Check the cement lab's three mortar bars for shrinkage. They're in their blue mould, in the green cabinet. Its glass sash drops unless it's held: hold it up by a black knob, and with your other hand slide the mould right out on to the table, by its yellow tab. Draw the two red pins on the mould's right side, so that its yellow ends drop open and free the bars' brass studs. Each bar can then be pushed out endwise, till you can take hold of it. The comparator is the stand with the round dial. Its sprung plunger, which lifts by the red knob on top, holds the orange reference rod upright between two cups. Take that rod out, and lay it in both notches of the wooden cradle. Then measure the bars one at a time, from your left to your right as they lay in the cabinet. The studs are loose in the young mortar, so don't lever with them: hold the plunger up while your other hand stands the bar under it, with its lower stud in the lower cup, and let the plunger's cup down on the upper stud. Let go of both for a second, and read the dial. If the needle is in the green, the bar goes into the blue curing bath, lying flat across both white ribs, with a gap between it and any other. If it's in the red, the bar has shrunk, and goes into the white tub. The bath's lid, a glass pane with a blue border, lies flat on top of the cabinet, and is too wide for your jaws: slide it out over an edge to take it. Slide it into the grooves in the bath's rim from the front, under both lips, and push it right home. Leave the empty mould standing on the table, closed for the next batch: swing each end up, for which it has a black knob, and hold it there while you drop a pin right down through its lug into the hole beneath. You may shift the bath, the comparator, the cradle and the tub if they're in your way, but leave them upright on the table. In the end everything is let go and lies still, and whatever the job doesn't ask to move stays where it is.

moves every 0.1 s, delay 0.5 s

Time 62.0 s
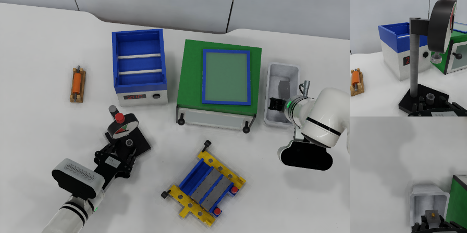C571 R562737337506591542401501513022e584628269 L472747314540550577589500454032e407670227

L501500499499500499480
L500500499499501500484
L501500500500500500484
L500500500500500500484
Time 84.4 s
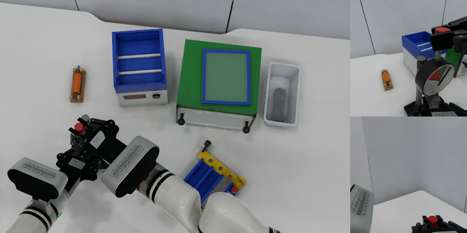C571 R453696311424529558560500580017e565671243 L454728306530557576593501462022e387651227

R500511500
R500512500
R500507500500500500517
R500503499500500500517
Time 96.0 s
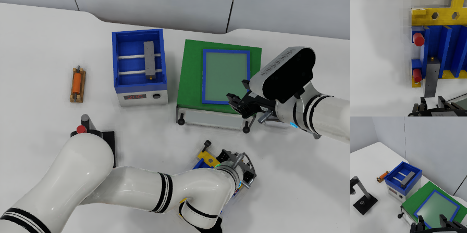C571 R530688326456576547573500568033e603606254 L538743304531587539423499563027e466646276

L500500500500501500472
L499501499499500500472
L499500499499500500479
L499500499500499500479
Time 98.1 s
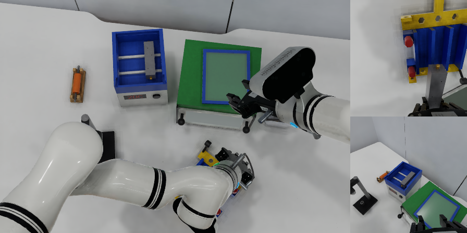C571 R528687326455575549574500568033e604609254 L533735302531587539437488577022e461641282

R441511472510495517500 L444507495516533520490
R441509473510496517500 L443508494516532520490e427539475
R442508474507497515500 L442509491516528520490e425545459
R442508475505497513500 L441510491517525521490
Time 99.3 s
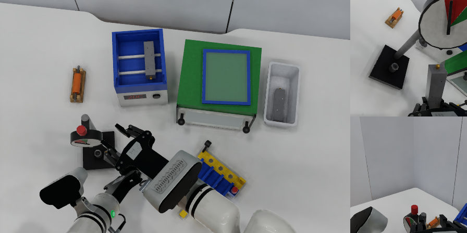C571 R466696306424529559561500579033e577672233 L472740297527569567585450518022e404660254

Re502497506 L485502508511513515490
Re502497506 L495500503503504505490
L502498502
L501498501
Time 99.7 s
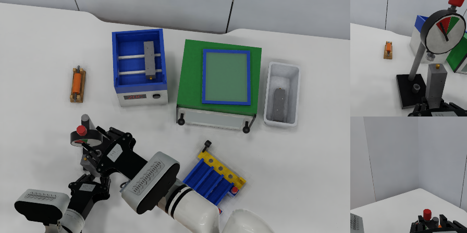C571 R461697305424529558561500579033e572674234 L455742298528555579596485477022e395660237

L501498501
L501499501
hold
hold
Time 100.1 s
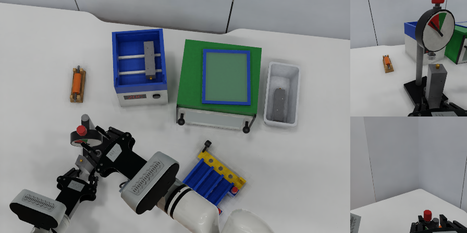C571 R461696305424529558560499580033e572673235 L451743300530551581594499465022e394659235

hold
hold
R492504506
R484507511
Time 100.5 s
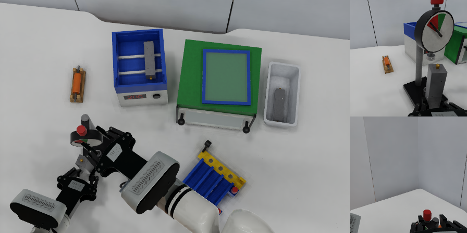C571 R461696306424529558561500579033e572673235 L451743300530551581594500465022e394659235

R479507513
R477506512e479498514
R486503507e488497510
R494499501
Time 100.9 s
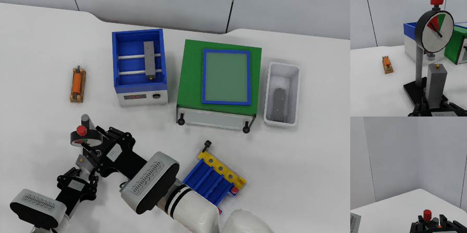C571 R460697306424529558561500579033e570673236 L452743300530551581594500465022e394659235

R498498500500499500468
R499499500500499500468
R500500500500500500480
R500500500500500500484
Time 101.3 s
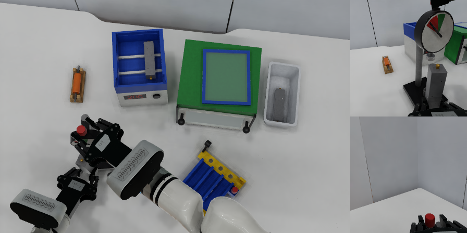C571 R454700311424529558561500579033e565673240 L452743300530551581594500465022e394659235

R500500500500500500484
R500500500500500500484
R500495500
R500490500
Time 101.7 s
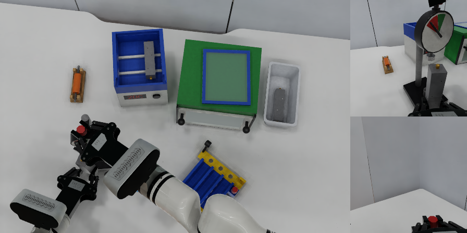C571 R453700311424529558560500580017e564672241 L452743300530551581594500465022e394659235

R500488500
R500488500
R500492500
R500496500
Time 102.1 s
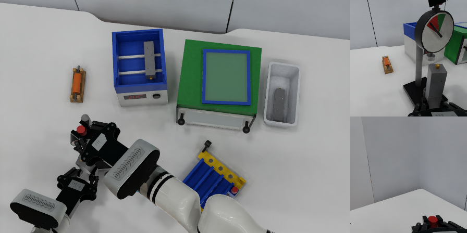C571 R453700311424529558560500580017e564672242 L452743300530551581594500465022e394659235

hold
hold
hold
L503500510
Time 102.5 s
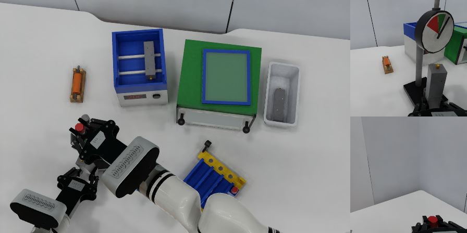C571 R453696311424529558560500580017e565671243 L452743300530551581594500465022e394659235

L506500519
L507500519e504505498
L506500515e504505491
L503502510
Re502496507 L503502510
Re502496507 L503501506
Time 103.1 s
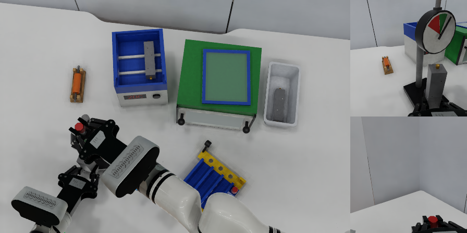C571 R453695311424529558560500580017e565671244 L453743304530551581594500465022e394659236

L502500503e502503494
L500504500e503505488
L499508498
R500504500 L499507498
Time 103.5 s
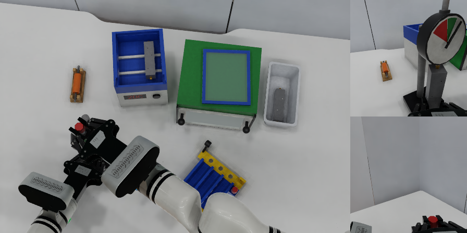C571 R454695311424529558561501579017e566671244 L455743309530551581594500465022e396661235

R500507500 L500502499
R500510500 Le503503486
R500510500 Le503504483
R500507500499500500514e500498503 L499502498500499499514
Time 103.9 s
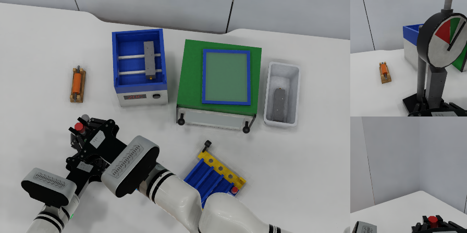C571 R453695311424529558560500580017e566670245 L455744310530550581594500465022e397662233

R500503500499500500514e501497505 L500502498500500500513
R500501500501500499512 L500500501501500501511
R501502500
R500502499
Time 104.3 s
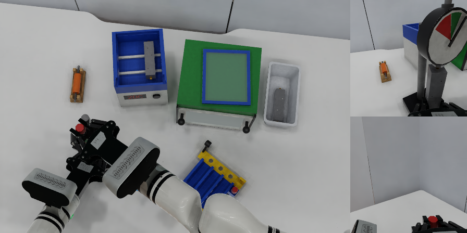C571 R453698311424529558560500580017e566671244 L455744310530550581594500465022e397663231

R499502499
hold
hold
hold
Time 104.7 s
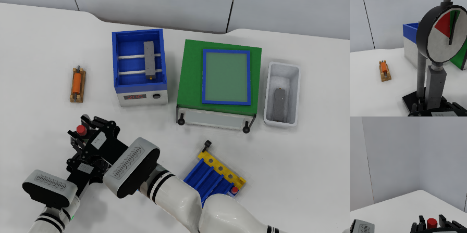C571 R454698312424529558560499580030e566671244 L455744310530550581594500465033e398663229

hold
hold
hold
hold
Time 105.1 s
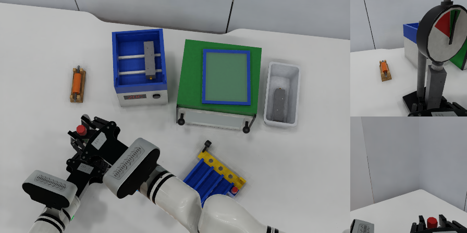C571 R453699311424529558560500580030e565671244 L455745310530550581594500465033e398663229

hold
hold
hold
hold
hold
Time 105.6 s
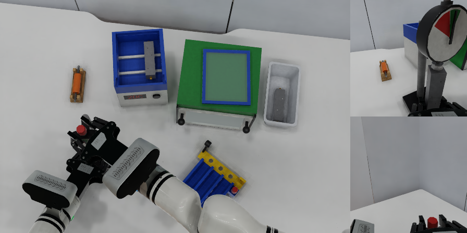C571 R453699311424529558560500580030e565671244 L455745310530550581594500465033e398663229

hold
hold
hold
R501501500 L500490499501500499500
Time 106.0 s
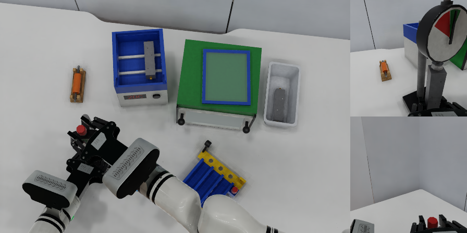C571 R453699311424529558560500580030e565671244 L455745310530550581594500465033e398663229

R501502499 L500479499503500499500
L498475500504500499500
L497475500504499499500
Re502497505 L497475500504500499500
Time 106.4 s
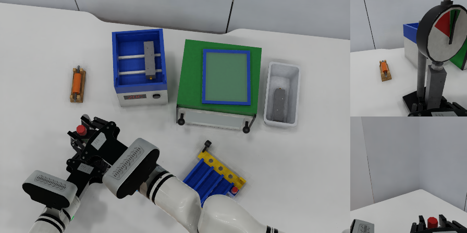C571 R453699311424529558560500580030e565671244 L455745310530550581594500465033e397663228

Re502496506 L498476499504500498500
R501500502 L497486500e497496489
L498496499e500499491
R500499501499500500470 L499500499499499500466
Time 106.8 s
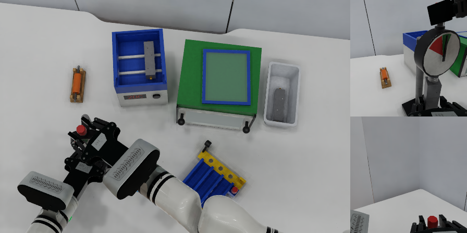C571 R453699311424529558560499580030e565671244 L456736309531545584594500465033e395661226

R500499500499500500470 L501500499500500500466
R500499500500500500483 L501499500500500500479
R500500500500500500484 L500500500500500500479
R500500500500500500484 L500499500500500499479
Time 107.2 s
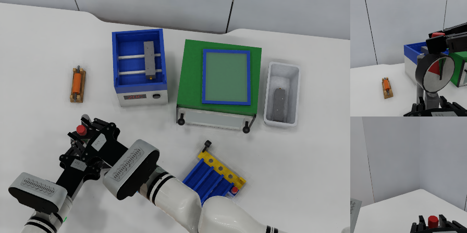C571 R453699311424529558560499580030e566670245 L455730309532542585594500465033e393659224

R500500500500500500484
hold
hold
hold
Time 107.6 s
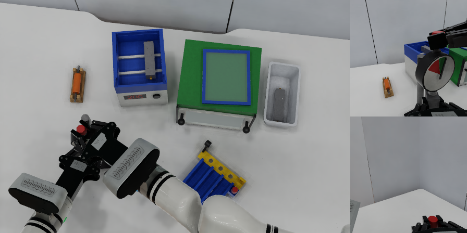C571 R453699311424529558560500580017e566669246 L455730309532542585594499465022e393659223

hold
R500496500
R500492500
R500490500
R500490500
R500494500 L500498500
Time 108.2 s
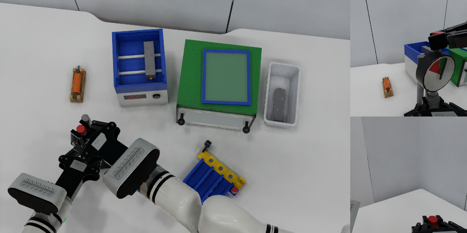C571 R453699311424529558560500580017e566669246 L455730309532542585594500465022e393658223

R500497500 L500496500
L500495500e500499493
Re501496506 L499496500e500499493
Re501496506 L499498499
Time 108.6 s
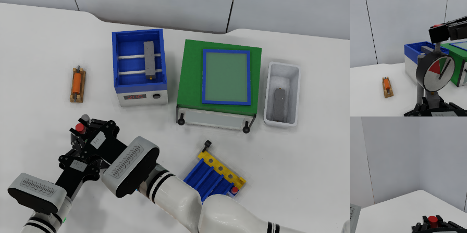C571 R453696311424530558560500580017e567668248 L455729309532542585594500465022e393658223

hold
L497501496
L496501492
L496501489
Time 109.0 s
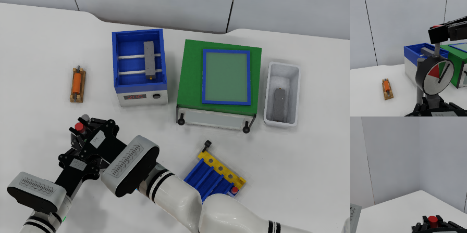C571 R454696311424530558561500579017e567667249 L455727309532542585594500465022e393658222

L496500489
L494500486
L493500483
R499504500e500498503 L495501488
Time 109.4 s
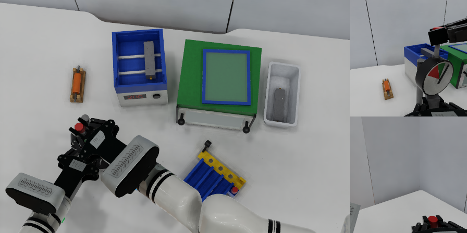C571 R453695311424530558560500580017e567667250 L455727308532542585594499465022e392657220

R499509500e499500501 L497501496
R500512500 Le503501491
R500512500 Le503501491
R500508500500500500518 L499501498
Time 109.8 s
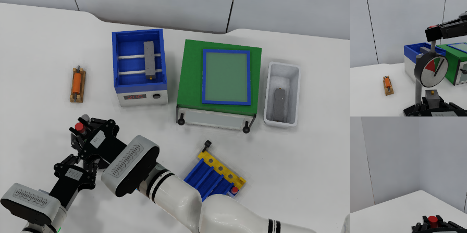C571 R454695311424530558560500580017e567666250 L453727302532542585594499465022e391656218

R500504499499500500518
R500502499499500501514
R500502499
R501503500
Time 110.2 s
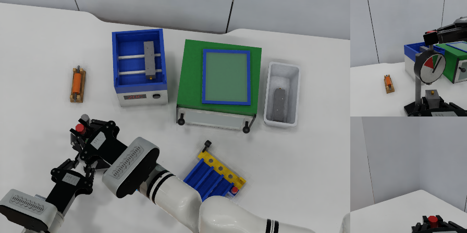C571 R453699311424529558560499580017e567667250 L452727302532542585594500465022e391655216

R500502500
hold
hold
hold
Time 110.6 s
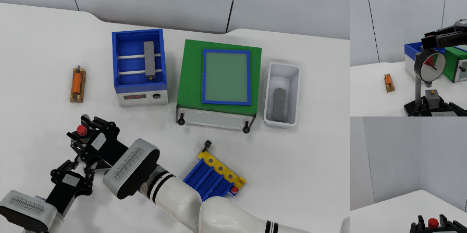C571 R453699311423528558560499580033e567668249 L452727301532542585594500465022e391655215

L504502494495493491490
L507503487490487482490
R513495491 L517505491485481473490
R525489482e529493499 L524506498483477468490
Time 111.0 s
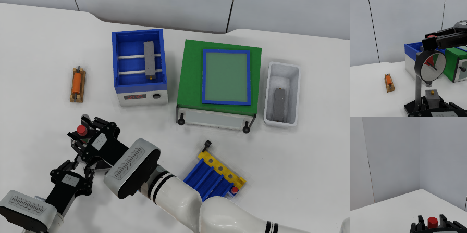C571 R453700311423529558560500580033e567668248 L452727301532542585594500465022e392656214

R544495491497506499500e535493494 L531501508483476466490
R556501505494512498500 L532500514483476466490
R558512523490515497492 L531493522484474465490
R554518535489515496492 L528489526484474466490
R551517545489515494487 L524482531486472467490
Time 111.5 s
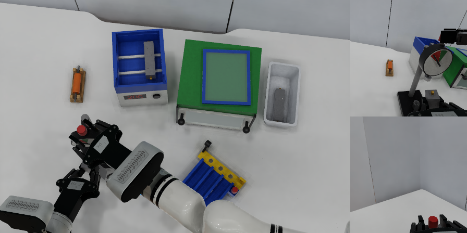C571 R457697307423529557560502580033e571667247 L458729298526549583593463493022e397659210

R547514546488513493491e509473525 L521478533488470469490
R545510550488512492488e505466531 L517475533490468471490
R544509551488512491492 L514474533491467472490e551518532
R543506554490513490492 L510475533492465473490e543511548
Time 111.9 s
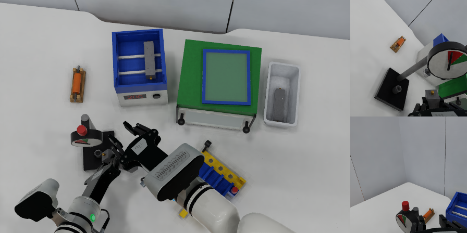C571 R479701313436539566574510566026e582662247 L469728305522560577559429538022e409668212

R542504556491514490495 L509475534493465475490
R541504556493516491492 L508479535494466477490
R541504556494517491500 L507481536494466479490e524482573
R538509553496519492500 L504486537493465480490e528475566
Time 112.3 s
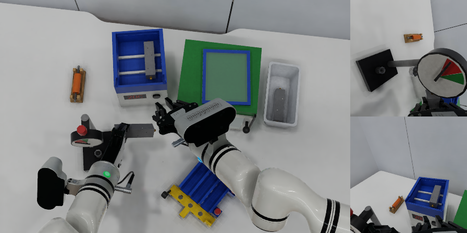C571 R498708331453558566586515548012e584651257 L474719319511566574501425566022e425676224

R534511551499521493500 L503490538492465481490
R523516537499518494500 L502497536492465482490
R513517527499515496500 L505501533491464481490e525459548
R502511513500507498500 L506505527492466482490e515455544
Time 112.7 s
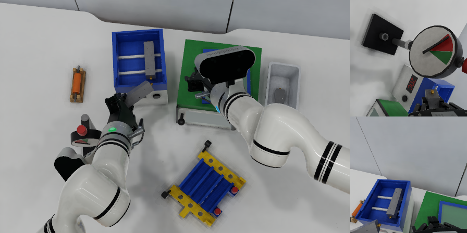C571 R517712352476572565596509525000e576639268 L474712332496574567439445557022e440675247

R496503503 L500503526493468485490
R497499500 L500501515496483492490
R499498501 L501496507500497498490
hold
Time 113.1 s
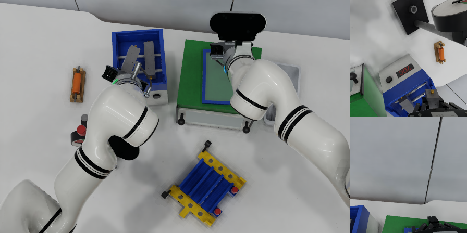C571 R531718369501574567600501498000e561638273 L474713346486585550405474518022e452663267

R501499501
hold
hold
L500510500
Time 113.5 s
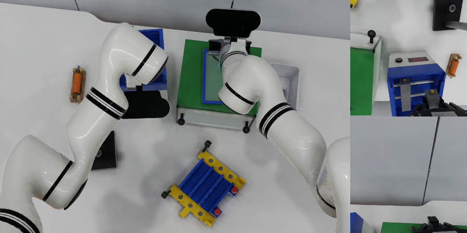C571 R529719369502574567600501496000e555639273 L474714353485590541401487492022e457651277

L500521501
L500524499
L500521499
L500516499e494501501
L500512499e492499503
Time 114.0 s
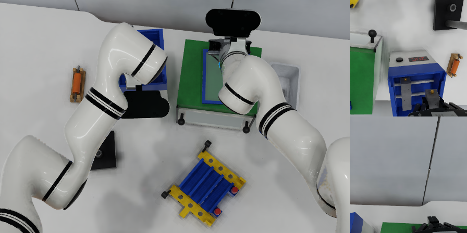C571 R530719369502574567600500497000e555639273 L474715353485590541401488492022e457651277

L497505501500500500514
L498501501500500500506
hold
L496500500
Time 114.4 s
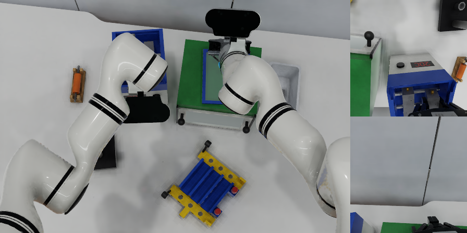C571 R530719369502574567600500497000e555639273 L475723353486590541401488492022e456653276

L496500500
L497500500
L497500500
L497500500
